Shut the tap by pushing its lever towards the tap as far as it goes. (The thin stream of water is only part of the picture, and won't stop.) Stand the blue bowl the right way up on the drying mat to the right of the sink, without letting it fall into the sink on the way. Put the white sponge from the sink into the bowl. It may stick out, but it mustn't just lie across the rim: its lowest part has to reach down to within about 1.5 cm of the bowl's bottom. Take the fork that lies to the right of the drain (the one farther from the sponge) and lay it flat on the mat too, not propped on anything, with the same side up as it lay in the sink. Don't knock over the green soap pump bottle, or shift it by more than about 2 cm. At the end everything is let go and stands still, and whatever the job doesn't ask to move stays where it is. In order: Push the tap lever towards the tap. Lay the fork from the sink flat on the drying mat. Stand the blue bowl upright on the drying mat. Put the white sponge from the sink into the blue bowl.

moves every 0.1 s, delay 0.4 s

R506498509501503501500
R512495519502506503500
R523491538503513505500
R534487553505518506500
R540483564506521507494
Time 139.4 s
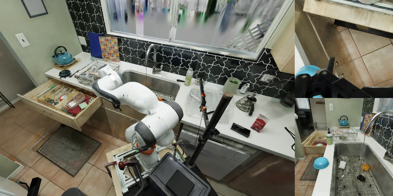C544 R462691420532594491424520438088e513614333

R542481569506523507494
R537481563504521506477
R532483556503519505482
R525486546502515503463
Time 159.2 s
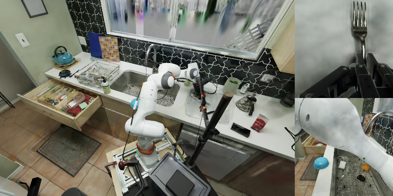C544 R630728483533585458421500439013e521638434

R498498502500499500509
R498498503
R498498502
R499498501
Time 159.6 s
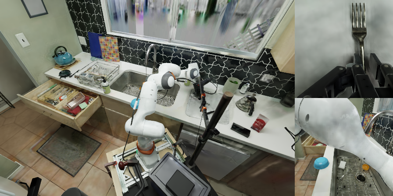C544 R630728482532585457421499439029e521638434

R499498500
hold
hold
hold
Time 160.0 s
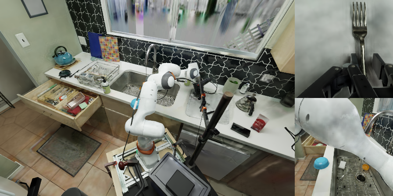C544 R630727482532585458421499439029e521638434

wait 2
R494487496
R489475493
R475469489495495500500
R463468485492490500500
R443476481485483500500
R428484478481477500500
R416489475477473500500
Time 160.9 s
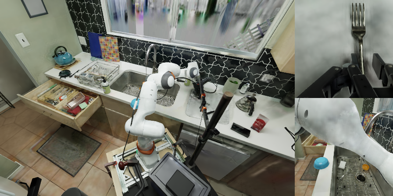C544 R628723483533584457422499437029e519635433

R411492471475471500500
R411490468474470500500
R414489465475469500500
R416487464476469499500
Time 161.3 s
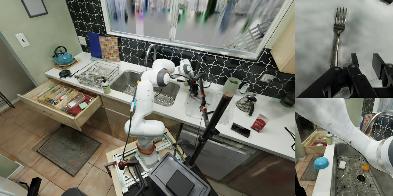C544 R612714480544574450436487424029e508626427

R417486463477468499500
R417485463478468499500
R418484463479467498500
R420484462480466497509
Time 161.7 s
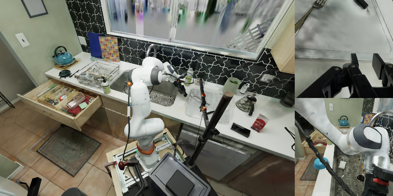C544 R582709473565554447464461415029e496615413

R423485462480465497509
R424488460479465496522
R426490460479464495515
R427495459479464493526
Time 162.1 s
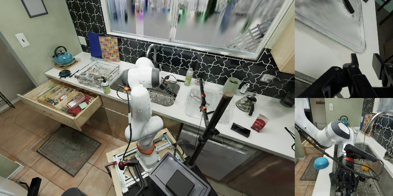C544 R560704467581541458486444419031e493608399

R428499460479464492517
R429505461479465490516
R429510462479466489511
R429518464479467488500
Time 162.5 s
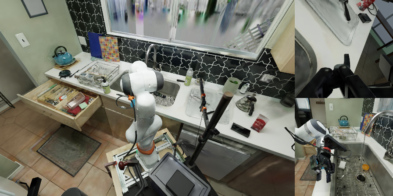C544 R534699457594528481508427432054e495604384

R429523468478468487500
R430528478479468485500
R430533486480469483500
R432540499481469482500
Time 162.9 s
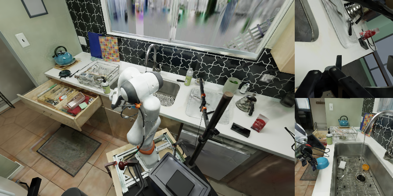C544 R510701447598516513520414454070e493603377

R433547510482469481500
R436549522484470481500
R440550530486471482500
R453544528489478485500
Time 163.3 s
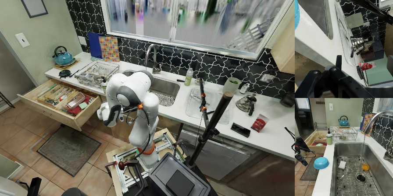C544 R488707442589507545519404478070e483604377

R465538523492483488500
R480527514494490493500
R489519507495495496500
R495513502496498498500
